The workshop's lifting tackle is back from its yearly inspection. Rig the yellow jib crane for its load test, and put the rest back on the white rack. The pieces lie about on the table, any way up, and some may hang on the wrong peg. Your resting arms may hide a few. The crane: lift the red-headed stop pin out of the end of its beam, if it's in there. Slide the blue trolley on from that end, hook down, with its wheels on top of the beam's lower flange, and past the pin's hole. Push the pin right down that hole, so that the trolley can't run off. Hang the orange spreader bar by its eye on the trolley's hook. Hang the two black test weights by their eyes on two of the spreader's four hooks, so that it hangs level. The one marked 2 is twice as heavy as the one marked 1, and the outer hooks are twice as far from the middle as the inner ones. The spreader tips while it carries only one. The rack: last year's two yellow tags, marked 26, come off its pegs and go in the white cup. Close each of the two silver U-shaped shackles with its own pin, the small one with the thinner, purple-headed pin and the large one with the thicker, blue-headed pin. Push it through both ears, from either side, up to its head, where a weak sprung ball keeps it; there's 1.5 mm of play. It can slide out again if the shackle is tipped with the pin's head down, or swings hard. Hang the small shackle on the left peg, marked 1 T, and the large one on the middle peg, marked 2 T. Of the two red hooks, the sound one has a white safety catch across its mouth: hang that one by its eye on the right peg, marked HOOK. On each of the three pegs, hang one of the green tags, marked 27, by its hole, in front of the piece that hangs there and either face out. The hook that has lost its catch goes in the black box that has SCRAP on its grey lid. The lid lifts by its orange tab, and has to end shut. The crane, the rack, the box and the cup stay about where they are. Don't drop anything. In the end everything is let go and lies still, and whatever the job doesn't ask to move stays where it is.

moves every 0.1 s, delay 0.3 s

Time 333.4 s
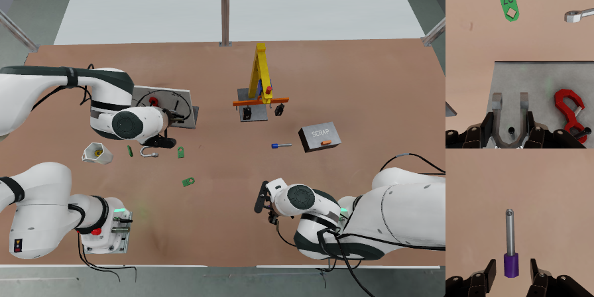C569 R556730265500600501536499593048e613568251 L451684354506584554401500512046e358566274

R496499499498497499500
R496499499
R495499498
R495499498
R495499498
R496499497499497499500
R496500497499497499500
R496500497499497499500
R496500497499497499500
R496500497499497499500
R496500498
R496500498
R498500500
hold
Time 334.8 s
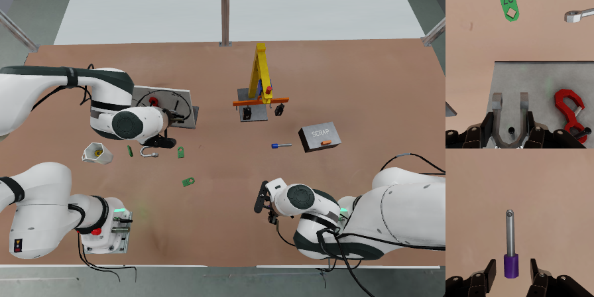C569 R555730264499600501535499594048e613568251 L451684354506584554401500512046e358566274

hold
hold
R500500499498499499460
R500500499498500499460
R500496499498500499460
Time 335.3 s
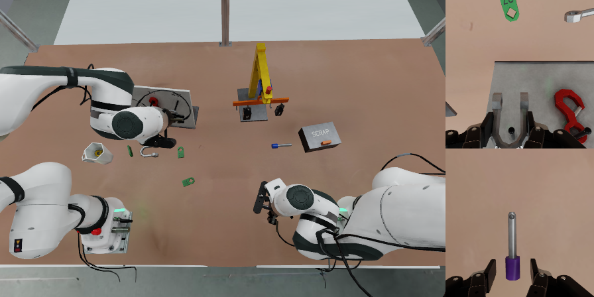C569 R555730264499600501534499594048e613568250 L451684354506584554401500512046e358566274

R500491498499500499469
R500481497499500499482
R500471494498501500482
R502467487495502501482e550488577
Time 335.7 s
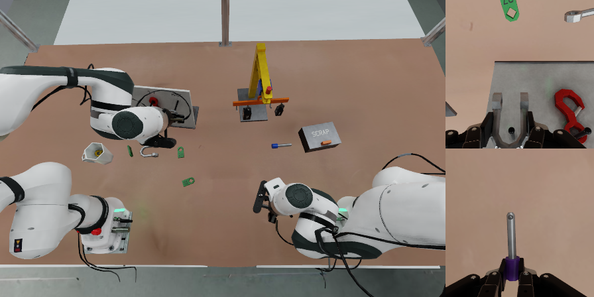C569 R554730266500600501532499595018e613568252 L451684354506584554401500512046e358566274

R505467482493503501490e554490580
R507473480491503501490e546494566
R506481482491503502490
R506489485493502502490
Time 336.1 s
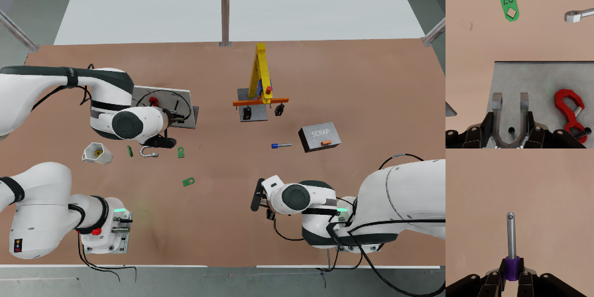C569 R553726269502600507531493595018e617566258 L451684354506584554401500512046e358566274

R508495487496501501490
R509499488
R509499488
R508499488
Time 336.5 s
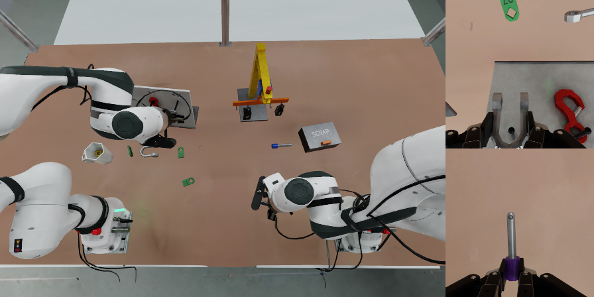C569 R552720267501600502533498594018e625565270 L451684354506584554401500512046e358566274

R508499488
R508499488
R508499488
R508499488
R507498489497501501490
R505498490497500501490
R502497493497500501490
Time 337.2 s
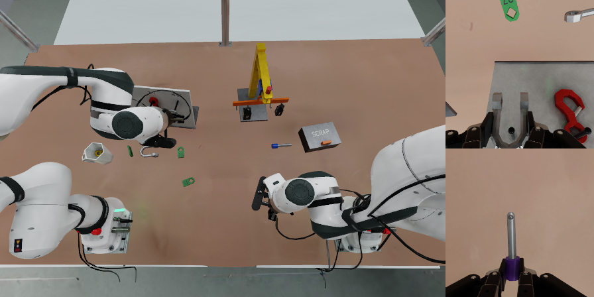C569 R553720267501600502533498594018e626565271 L451684354506584554401500512046e358566274

R500498496
R500498499
hold
hold
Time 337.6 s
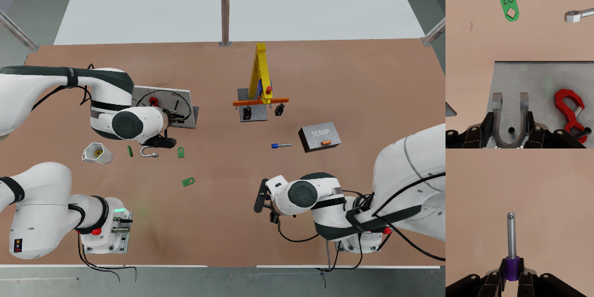C569 R554720264501600500533499594018e627565272 L451684354506584554401500512046e358566274

L501499498498498498490
L502497496496495496490
L505493492493491491490
L507489490491487487490
L509486488489485484490
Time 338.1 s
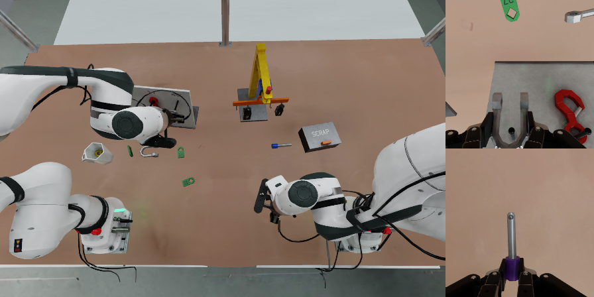C569 R554720264501600500533500594018e627565273 L451684354506585553401501510046e358566274

L509482486488483482490
L510480484488482481490
L510478482488482480490
L510477481487482480490
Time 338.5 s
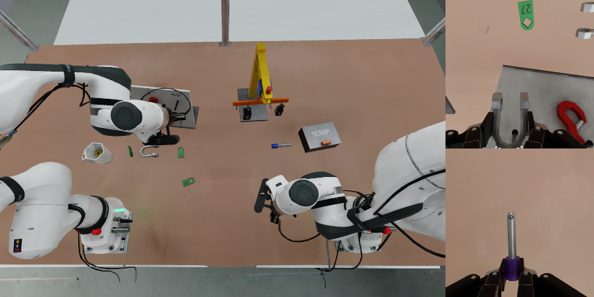C569 R555720264500600499534501594018e628565273 L454683352510589545401512497046e356566274

L510477481486482480490
L509476481486482480490
L510475481486482481490
L510474481486482481490
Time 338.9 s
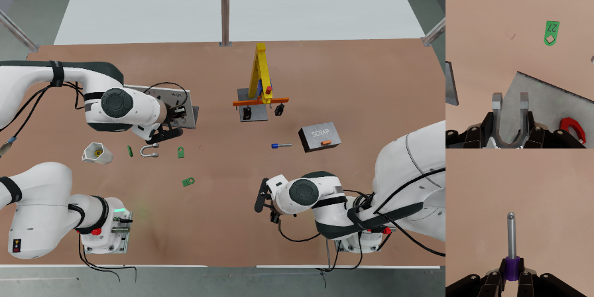C569 R555720264500600499534501594018e628565274 L458678349518591537406527477046e351568275

L511474481485482481490
L510473482485483481490
L510472483484483481490
L510471483484483480490
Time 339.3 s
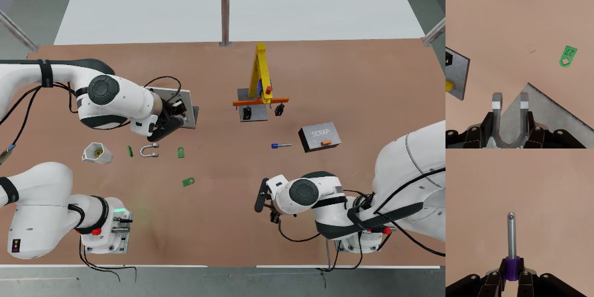C569 R555720264500600499534501594018e628565274 L461672346527592529418538458046e344571275

L510470483484483480490
L510469483484484481490
L509468483483484481490
L509467483483484481490
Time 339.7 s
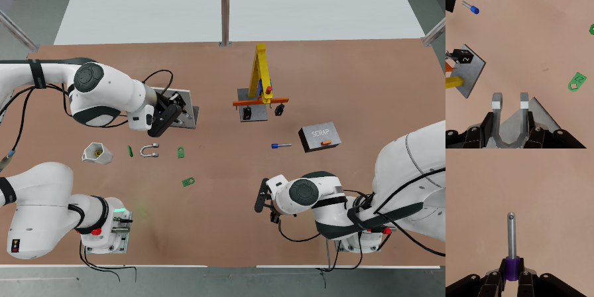C569 R555720264500600499533501594018e628565274 L464665345538590523434544439046e338574276

L509466483483485481490
L508466484482485481490
L507465484482485480490
L506465484481486480490
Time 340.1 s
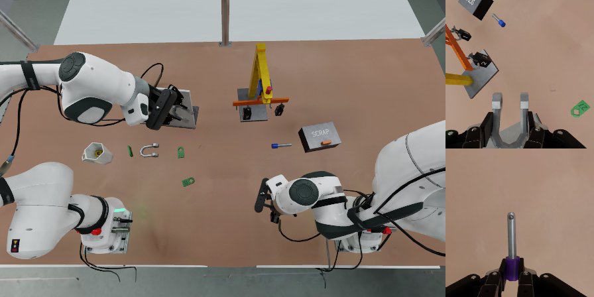C569 R555720264500600499533501594018e628565274 L467658343549585517452543424046e332578276

L506464484481486480490
L505464483481487481490
L504464482481487481490
L503463482481487481490
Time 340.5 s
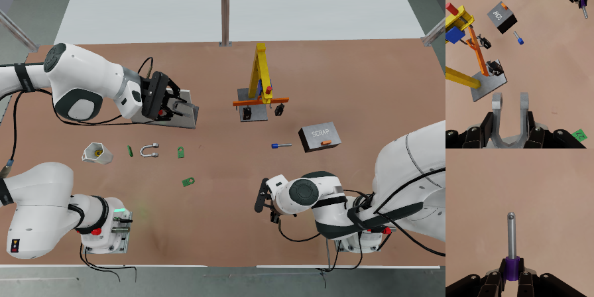C569 R555720264500600499533501594018e628565274 L469649343561578513472537411046e327582277

L502463482480488480490
L501464482480488480490
L499464482480488480490
L498468482482490482490
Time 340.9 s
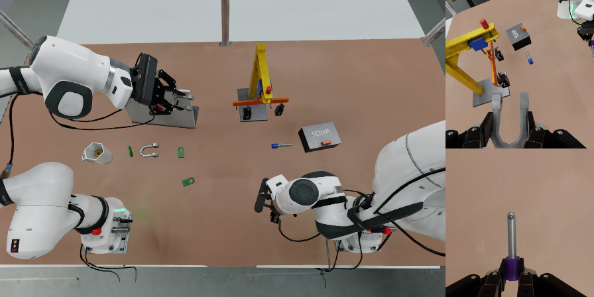C569 R555720264500600499533501594018e628565274 L470639343571570511490525404046e322586277

L497471482484492484490
L497477483487495487490
L496481483489496489490
L497485484491497491490
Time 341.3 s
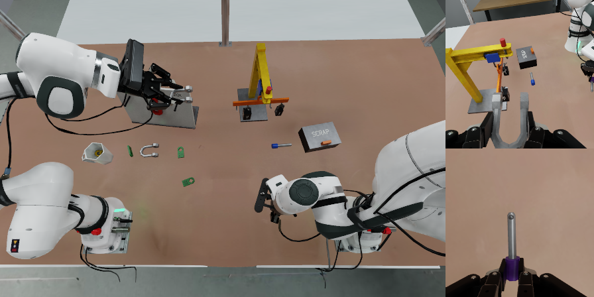C569 R555720264500600499533501594018e628565274 L471631343580560510505510401046e318590277

L497488483493498492490
L497491484495499494490
L497493484496500495490
L497494484496501496490
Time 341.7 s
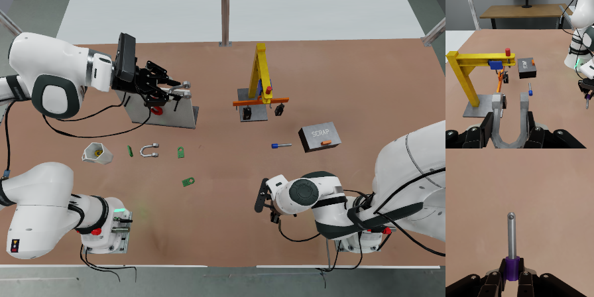C569 R555720264500600499533501594018e628565274 L471627343583555509510502400046e316593277

L497494484496501496490
L497494484496501496490
L497494484497501496490
L498494484497501496490
L498494485497501496490
L498494487498501497490
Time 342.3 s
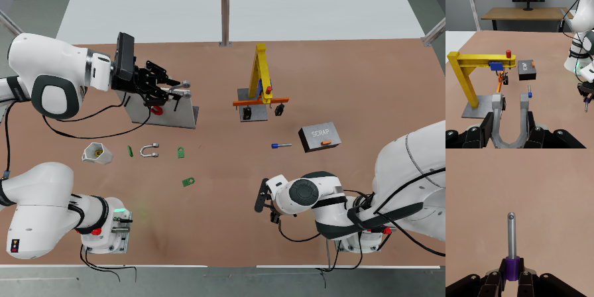C569 R555720264500600499533501594018e628565274 L471627343583554509510501401046e315593277

L498494488498501497490
L498495489498500497490
L498495489498500498490
L498495489498500498490
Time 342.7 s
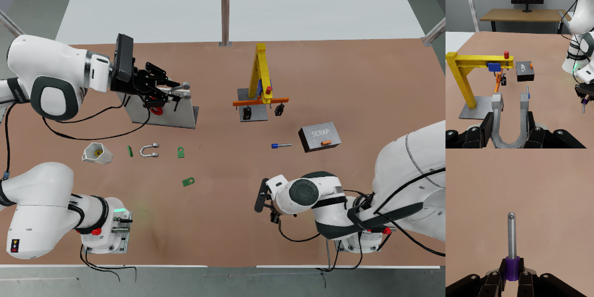C569 R555720264500600499533501594018e628565274 L471627342584553508510500400046e314594277

L498495490
L498495490
L498495490
L498495490
L498495490
L498495490
L497496492
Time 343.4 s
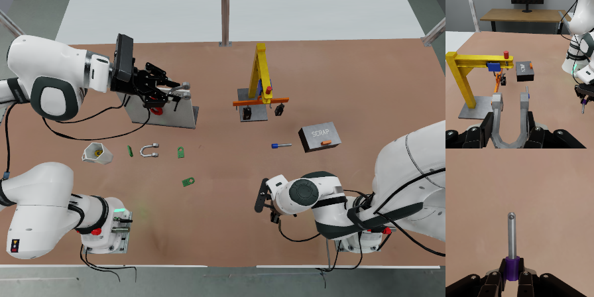C569 R555720264500600499533501594018e628565274 L471627342584553508510499401046e314595277

L497498496
L497499499
L497500500
L497501500
